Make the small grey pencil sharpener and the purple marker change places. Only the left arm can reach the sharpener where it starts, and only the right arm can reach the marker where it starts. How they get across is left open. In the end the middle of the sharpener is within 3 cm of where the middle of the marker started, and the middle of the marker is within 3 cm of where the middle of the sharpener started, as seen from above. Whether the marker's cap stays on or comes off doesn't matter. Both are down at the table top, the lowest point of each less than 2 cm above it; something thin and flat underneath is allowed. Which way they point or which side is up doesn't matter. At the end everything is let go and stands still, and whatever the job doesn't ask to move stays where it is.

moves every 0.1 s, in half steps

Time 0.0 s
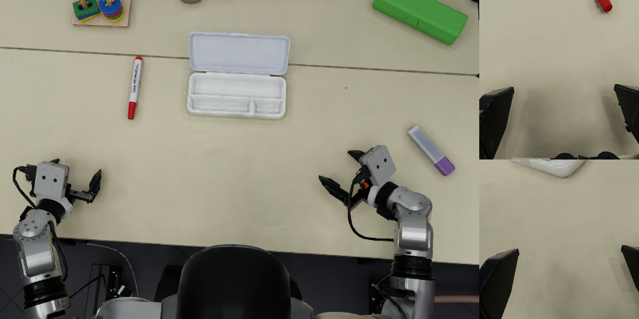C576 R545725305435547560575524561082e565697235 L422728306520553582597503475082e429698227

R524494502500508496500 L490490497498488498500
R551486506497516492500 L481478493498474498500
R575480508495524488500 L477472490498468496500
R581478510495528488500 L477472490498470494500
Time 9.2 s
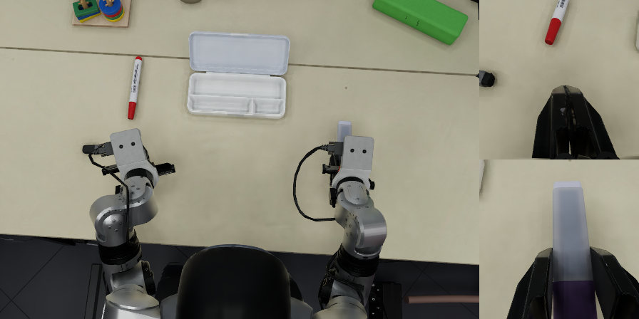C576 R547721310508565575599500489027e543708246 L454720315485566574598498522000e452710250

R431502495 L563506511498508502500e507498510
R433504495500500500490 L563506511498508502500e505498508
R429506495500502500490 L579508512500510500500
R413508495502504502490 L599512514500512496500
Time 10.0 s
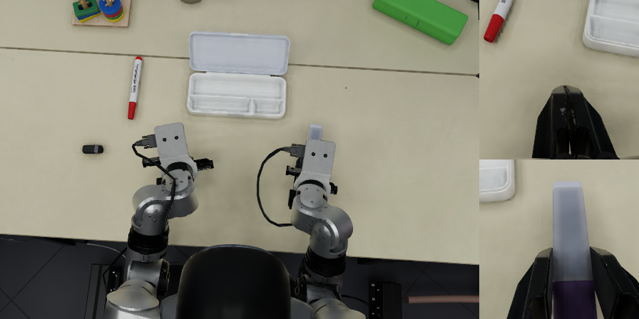C576 R533723309515565575598499482027e533710244 L470722318487566574598499518000e458711253

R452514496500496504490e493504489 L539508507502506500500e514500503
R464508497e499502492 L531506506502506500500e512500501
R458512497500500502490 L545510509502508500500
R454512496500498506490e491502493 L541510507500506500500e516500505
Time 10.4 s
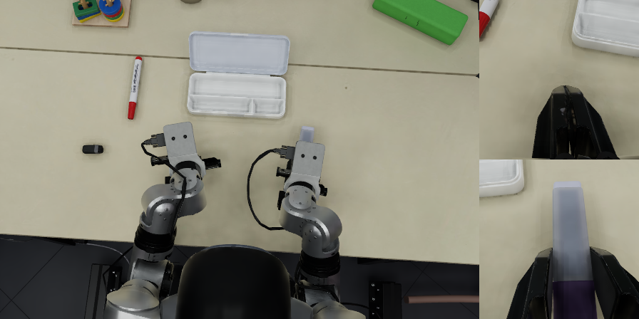C576 R529725308515565575598499481027e533711243 L474724319488566574599499517000e460711253

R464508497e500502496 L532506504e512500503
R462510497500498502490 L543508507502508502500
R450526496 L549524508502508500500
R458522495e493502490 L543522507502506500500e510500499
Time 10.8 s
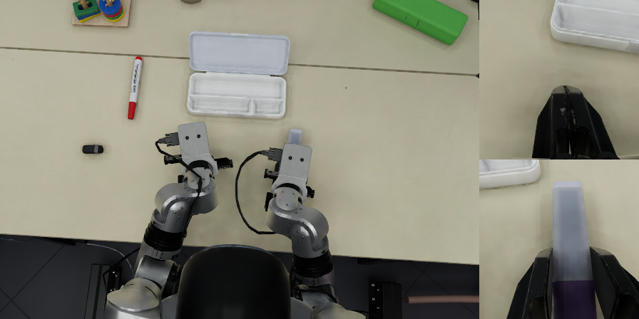C576 R524728308516565574598499480027e532711241 L479727320490566574599499514000e462711253

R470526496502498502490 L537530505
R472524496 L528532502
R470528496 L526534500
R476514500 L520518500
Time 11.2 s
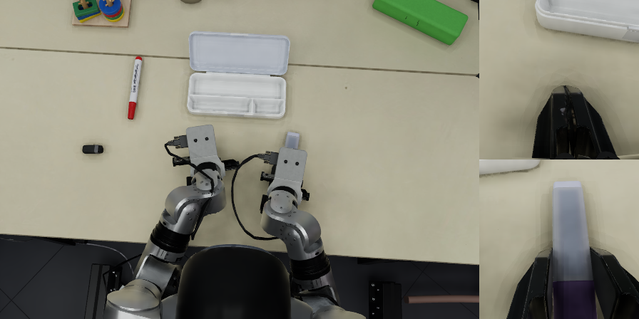C576 R523732308517564575598499478027e534711240 L482733320489566574599499515000e462711252

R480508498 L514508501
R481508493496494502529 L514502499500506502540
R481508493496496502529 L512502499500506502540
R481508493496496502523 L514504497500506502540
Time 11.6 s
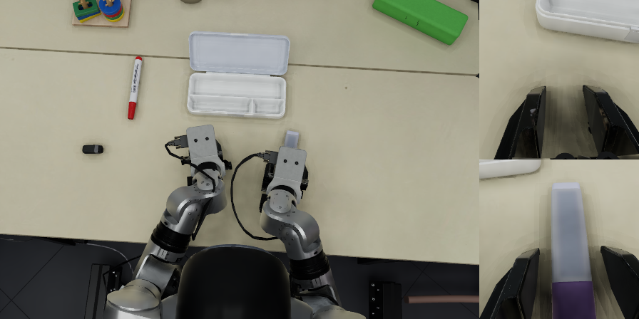C576 R523732309518563575597499478051e534711240 L482733321489566575599499515037e462711252

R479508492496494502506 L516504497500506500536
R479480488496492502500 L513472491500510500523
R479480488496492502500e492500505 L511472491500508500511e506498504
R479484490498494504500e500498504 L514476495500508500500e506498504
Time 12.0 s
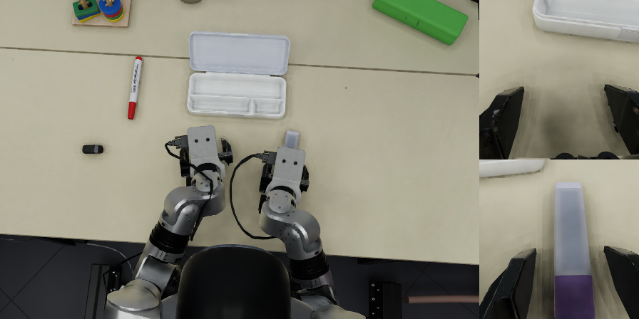C576 R523731307517565574598498479054e533711240 L482731319491566574599500512066e462711252

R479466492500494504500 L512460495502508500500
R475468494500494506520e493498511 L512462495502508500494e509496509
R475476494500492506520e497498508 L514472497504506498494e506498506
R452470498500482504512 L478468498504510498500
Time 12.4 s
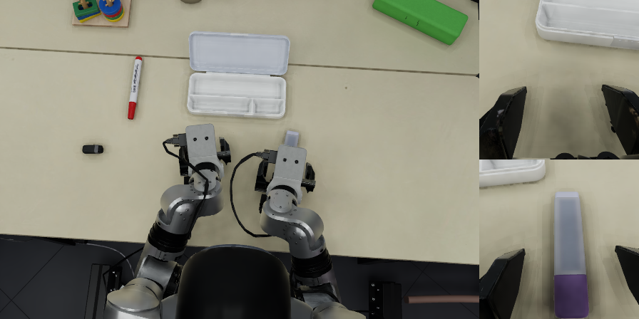C576 R522726307517565574598498480073e533711242 L482726319492566575599500511061e462711253

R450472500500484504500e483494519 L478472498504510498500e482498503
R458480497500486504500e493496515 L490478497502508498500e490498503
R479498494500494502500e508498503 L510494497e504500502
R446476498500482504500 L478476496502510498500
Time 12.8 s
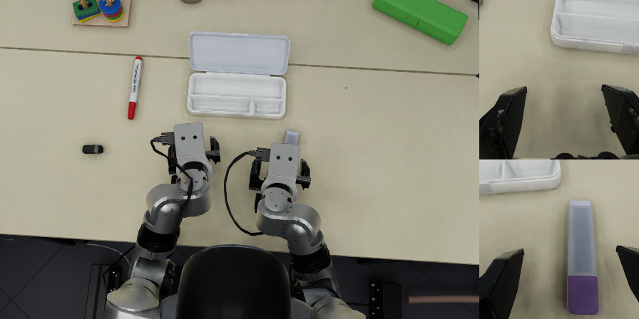C576 R519723308513564576599498484074e533710245 L477723319494565575600500508061e460710253

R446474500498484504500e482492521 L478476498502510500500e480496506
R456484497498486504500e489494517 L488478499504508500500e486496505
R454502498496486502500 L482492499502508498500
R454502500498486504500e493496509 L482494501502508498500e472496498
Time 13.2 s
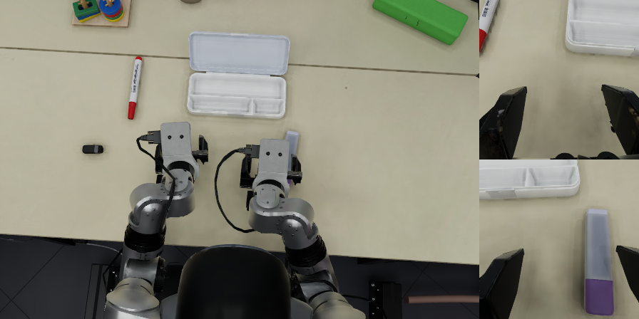C576 R513720309508564576600499490074e532709248 L471721319495564576600500506061e456710254

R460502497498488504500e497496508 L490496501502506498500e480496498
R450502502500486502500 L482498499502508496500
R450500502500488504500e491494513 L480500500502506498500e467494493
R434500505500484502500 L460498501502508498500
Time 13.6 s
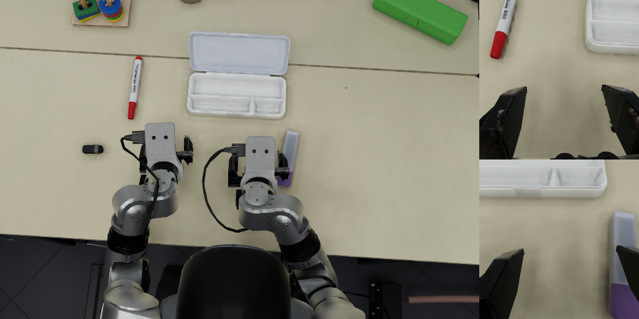C576 R507721310504565576600500496074e531708251 L466721319497564577600500503061e449709253

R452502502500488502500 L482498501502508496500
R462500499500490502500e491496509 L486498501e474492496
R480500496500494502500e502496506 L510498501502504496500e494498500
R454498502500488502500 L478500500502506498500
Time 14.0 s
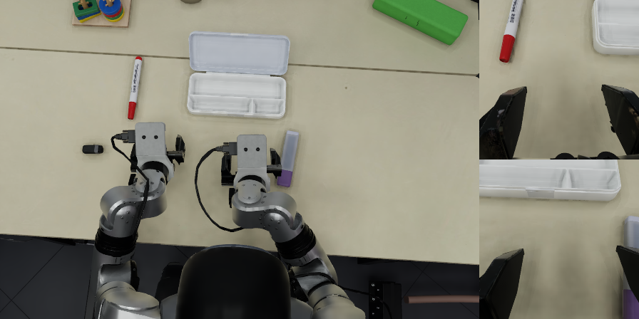C576 R504721311502564577600499499074e531707252 L462720319500563577600499501061e444707251

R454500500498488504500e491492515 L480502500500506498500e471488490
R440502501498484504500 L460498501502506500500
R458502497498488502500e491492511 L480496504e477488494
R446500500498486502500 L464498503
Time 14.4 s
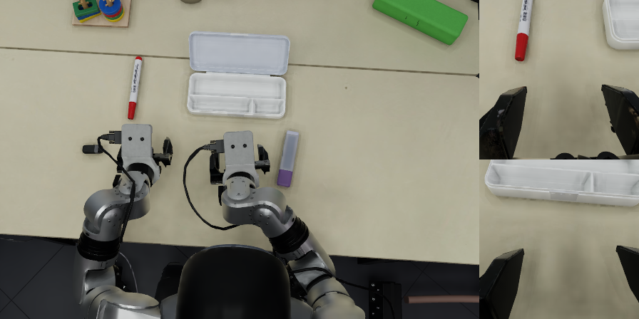C576 R498721313498564576600499504074e530705255 L457721318503563577600499497061e438704249

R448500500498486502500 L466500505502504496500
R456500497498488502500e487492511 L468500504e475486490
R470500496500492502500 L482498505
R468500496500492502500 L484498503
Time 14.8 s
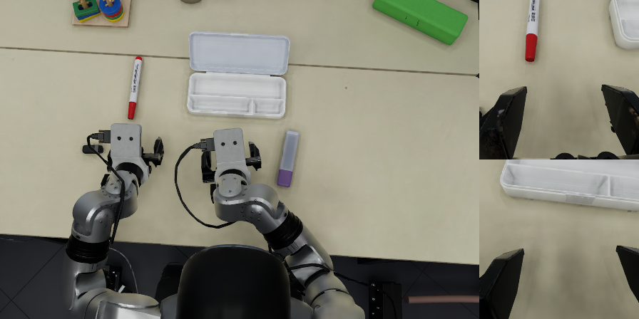C576 R494722314495565576600499508074e528704257 L453721318505563577600498495061e434702247

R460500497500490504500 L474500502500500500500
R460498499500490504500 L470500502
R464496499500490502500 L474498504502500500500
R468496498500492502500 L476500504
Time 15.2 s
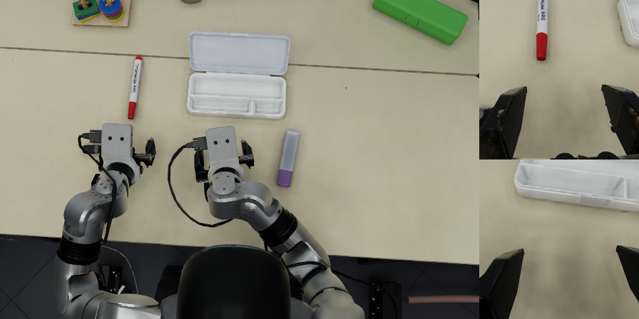C576 R490722314492565575599499511074e527703259 L449721318506563577600498494061e432701246

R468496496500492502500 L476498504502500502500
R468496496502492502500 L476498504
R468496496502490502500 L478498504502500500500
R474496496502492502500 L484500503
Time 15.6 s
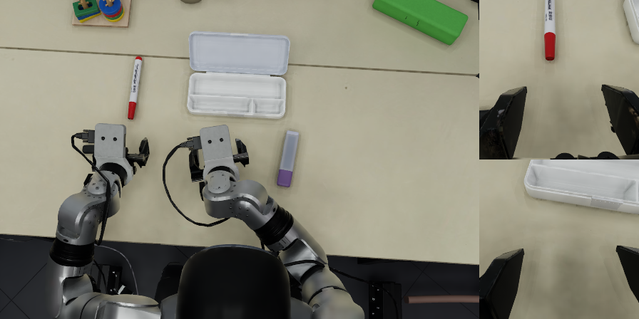C576 R488723315490565575599499514074e526702259 L446721318507563577600498493061e430699245

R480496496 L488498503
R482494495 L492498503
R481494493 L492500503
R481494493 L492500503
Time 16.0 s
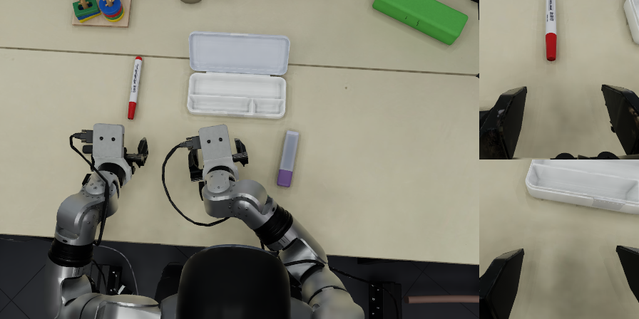C576 R488723315490565575599499514074e526702259 L446721318507563578600498493061e430699244

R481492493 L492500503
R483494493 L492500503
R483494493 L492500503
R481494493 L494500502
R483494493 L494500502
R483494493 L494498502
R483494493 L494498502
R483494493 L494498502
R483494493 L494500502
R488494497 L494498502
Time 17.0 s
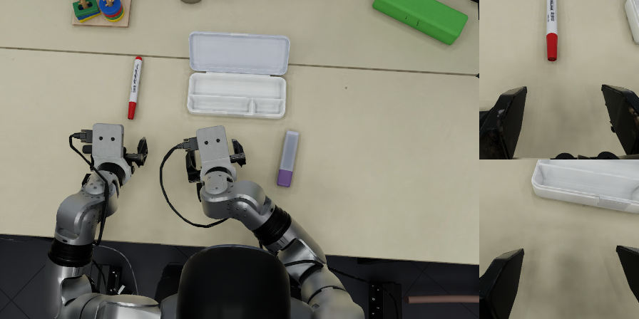C576 R486723314488565575599500515074e525702259 L446721319507563578600498493061e430699244

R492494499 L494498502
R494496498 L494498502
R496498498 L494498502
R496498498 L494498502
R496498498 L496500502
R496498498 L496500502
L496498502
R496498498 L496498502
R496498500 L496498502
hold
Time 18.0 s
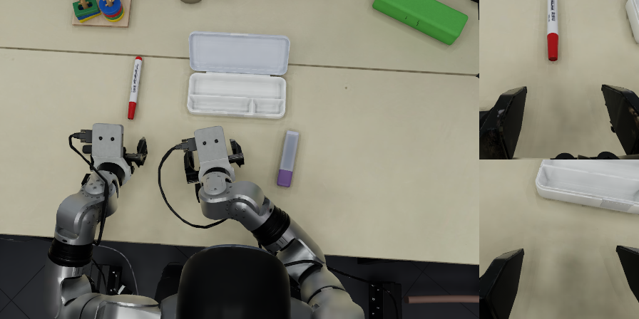C576 R485722314488564575599500516074e525702259 L445721319507563578600498493061e430699245

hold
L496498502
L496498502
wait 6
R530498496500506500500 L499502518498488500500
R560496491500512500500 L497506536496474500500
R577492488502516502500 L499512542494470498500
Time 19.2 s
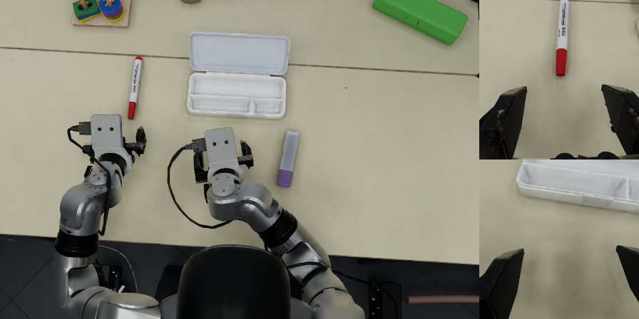C576 R492722314492564576599499511074e528703258 L444719324499561579600498503061e433700249

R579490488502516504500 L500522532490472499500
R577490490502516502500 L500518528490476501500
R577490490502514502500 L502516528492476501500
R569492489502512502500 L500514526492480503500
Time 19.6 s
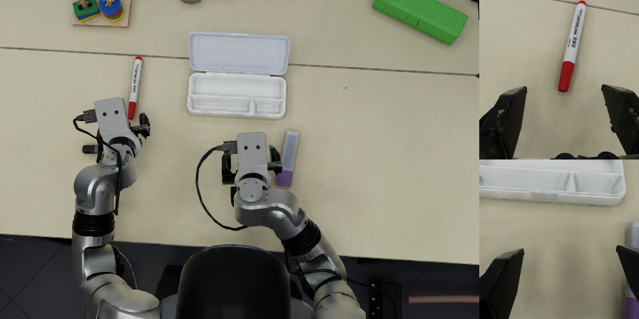C576 R506721312500563577600499501074e535706254 L444721330487564575598498519061e439702257

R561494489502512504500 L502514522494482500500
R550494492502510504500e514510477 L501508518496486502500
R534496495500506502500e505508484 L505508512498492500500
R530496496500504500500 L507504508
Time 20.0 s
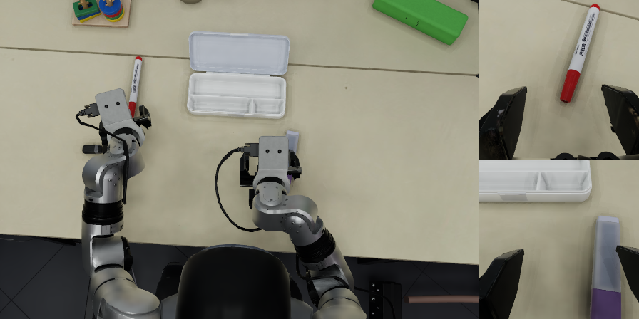C576 R514720311503563578600501496074e538707250 L443722333480566572596499528061e443702260

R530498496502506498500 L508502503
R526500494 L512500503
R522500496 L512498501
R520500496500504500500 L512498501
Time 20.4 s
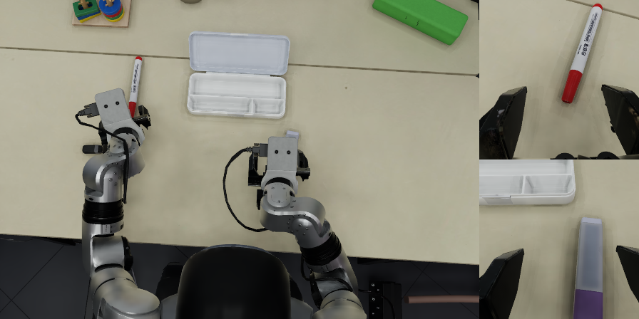C576 R518720310506562578600500493074e540707249 L443723333479566572596499529061e443702260

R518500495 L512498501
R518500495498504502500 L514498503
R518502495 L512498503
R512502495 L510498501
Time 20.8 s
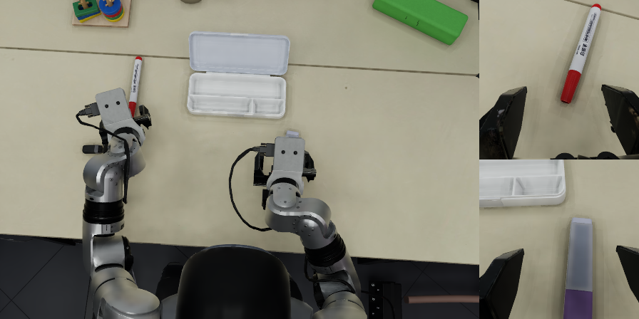C576 R520720310507562578600500491074e541707248 L443723333479566572596499528061e443702260

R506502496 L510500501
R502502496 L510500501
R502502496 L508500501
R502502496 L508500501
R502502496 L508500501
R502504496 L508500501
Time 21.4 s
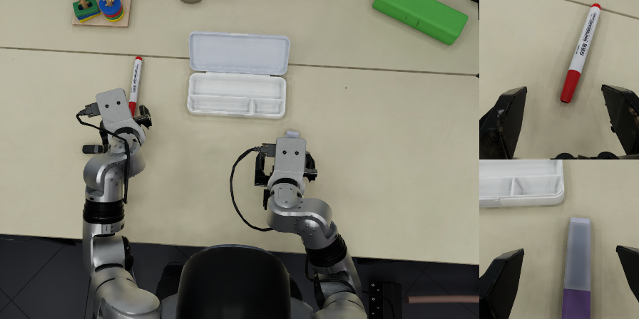C576 R521720310507562578600501491074e541707248 L443723333480566572596499528061e443702260

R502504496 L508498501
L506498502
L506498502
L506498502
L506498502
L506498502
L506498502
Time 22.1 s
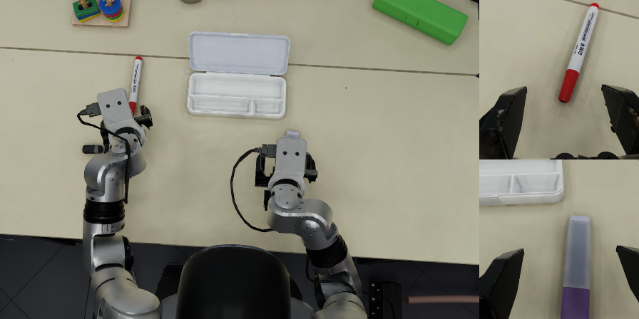C576 R521720310507562578600501491074e542708248 L444723333480566572596499528061e443702261

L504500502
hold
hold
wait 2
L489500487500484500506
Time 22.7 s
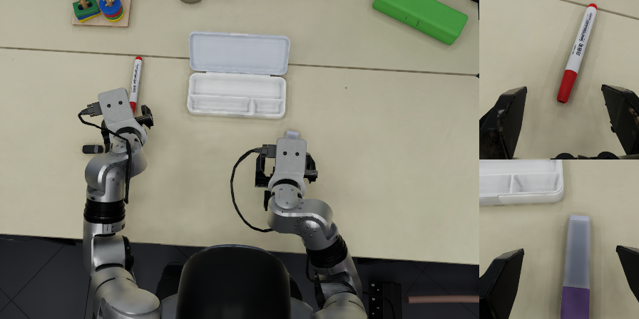C576 R521720310507562578600501491074e542708248 L444723333479566572596499528062e444702260

L476500476500468500506
L467498468500456500500
L461498467500454500500
L461500465500454500500
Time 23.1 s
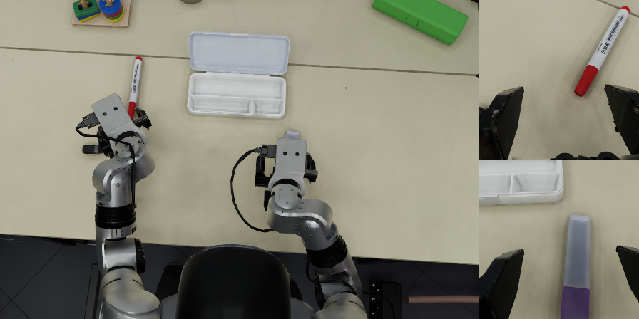C576 R521720310507562578600501491074e542708248 L440722329463566566587499550066e449705259

L459500463500454500500
L461500463500454502500
L461500461498454502500
L463500463498456502500
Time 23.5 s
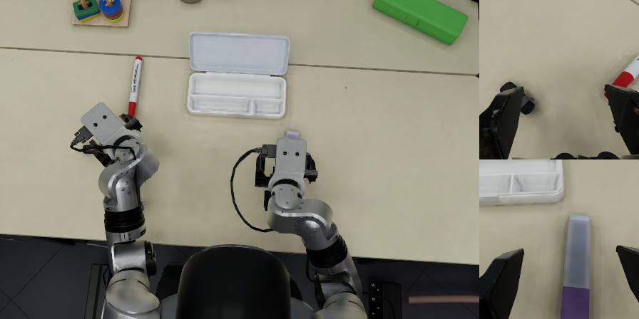C576 R521720310507562578600501491074e542708248 L434722323447566554571499571066e453707259

L467500468498462502500
L474498474500468502500e532504504
L485500485500482502500e532504504
L489502487498486502500
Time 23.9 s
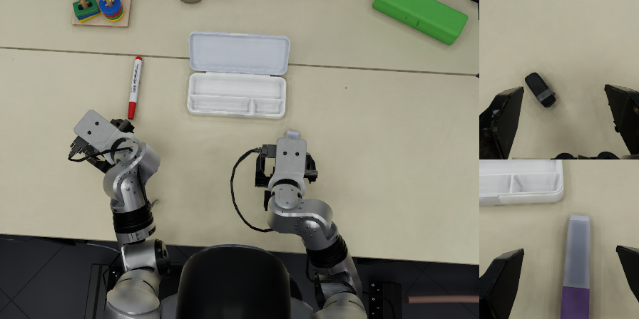C576 R521720310507562578600501491074e542708248 L430723319439566543557499582066e458708259

L481496487498486504500
L487498487500484502500
L489500485500482502500
L489500485498482502500e529498506
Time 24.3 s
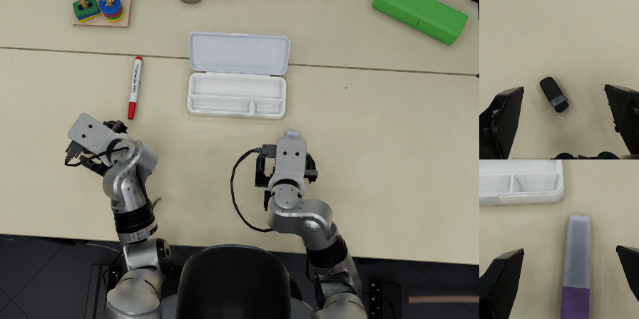C576 R521720310507562578600501491074e542708248 L427722317435566537548498587066e460708259

L493500490498488502500e531498508
L495500492496496502500
L496498498
hold
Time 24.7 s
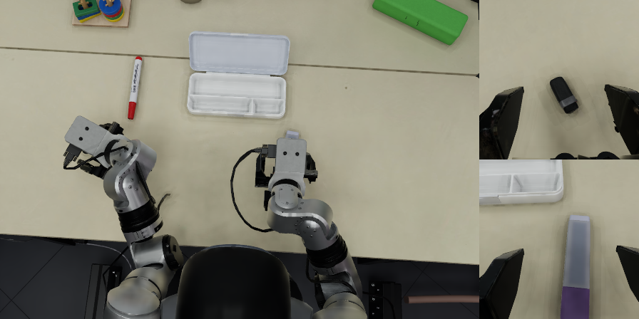C576 R521720310507562578600501491074e542708248 L426722315433566533544500590066e463707260

L502498502
L504498502
L504498504
L504498504
L504498504
L504498502
L504498502
L504498502
L504498502
L504498504
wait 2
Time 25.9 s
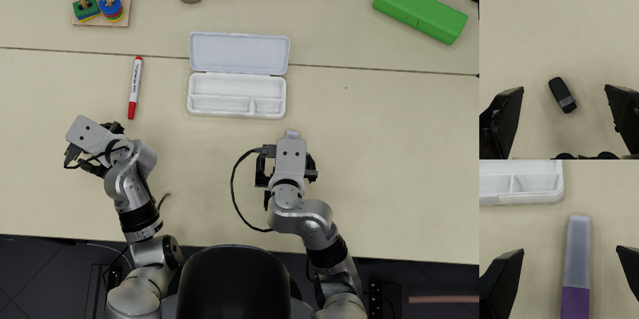C576 R521720310507562578600501491074e542708248 L426722316433566534545500589066e463707260

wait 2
L498522502500494502500
L496544502500488502500
L492554503500486500500
L492550503500490500500
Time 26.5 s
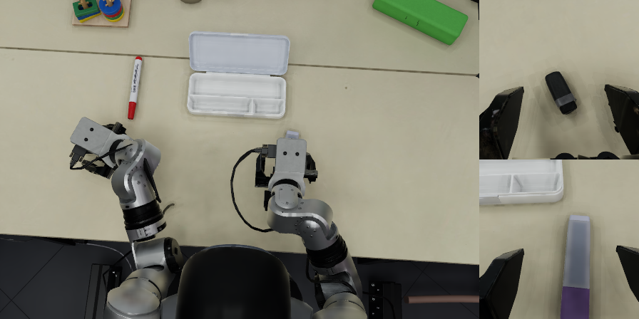C576 R521720310507562578600501491074e542708248 L426728316431566531540500591066e463708259

L492540501
L492532499
L494518498500500500460
L494508498500500502460
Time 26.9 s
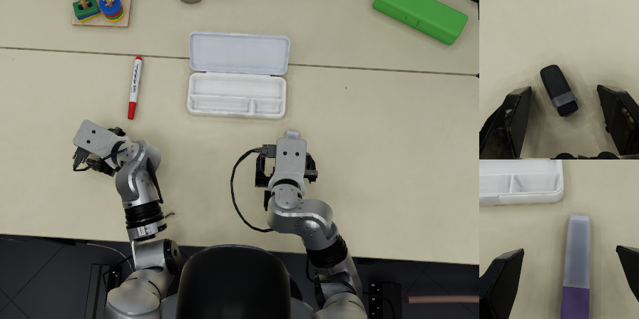C576 R521720310507562578600501491074e542708248 L425733317431566531540499592044e463708259

L496504496498500500460e508500501
L498504496498498500466e510500501
L498506494498498500479
L496504494498498500485
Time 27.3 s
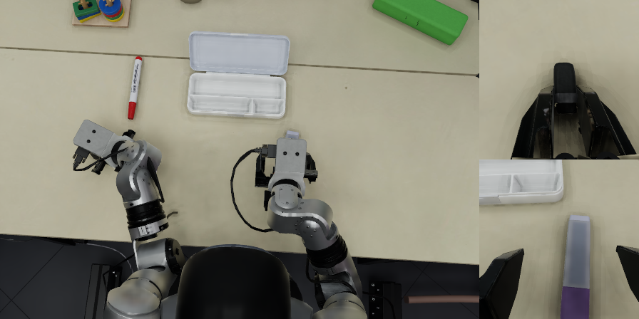C576 R521720310507562578600501491074e542708248 L425733317430565531540499592017e464708259

L498506494498498500485
L498506494498498500485
L498506496
L500506496
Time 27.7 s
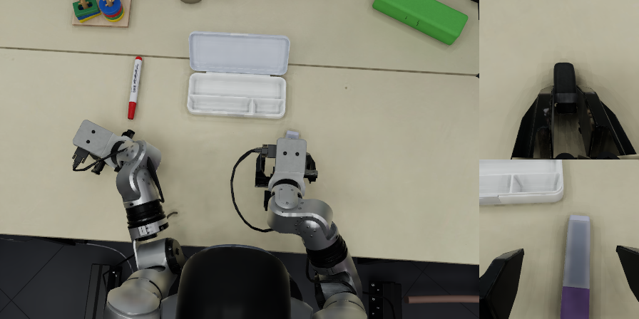C576 R521720310507562578600501491074e542708248 L424733317430565530539499592017e464708259

L500486496498510498490
L502466496498518498490
L506448500500532498490
L508442499500538500490
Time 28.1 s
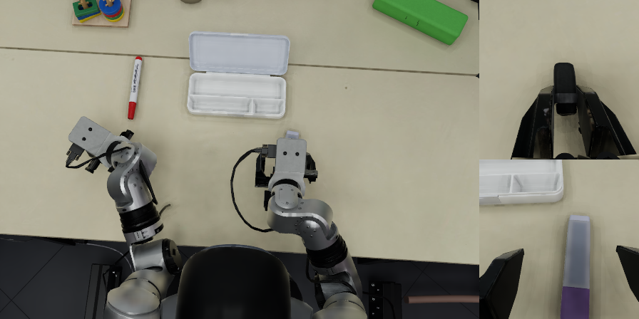C576 R521720310507562578600501491074e542708248 L425727317434565539551500586017e462708259

L516442499500542498490
L522444500500544498490
L516464499500530498490
L508482499500514500490
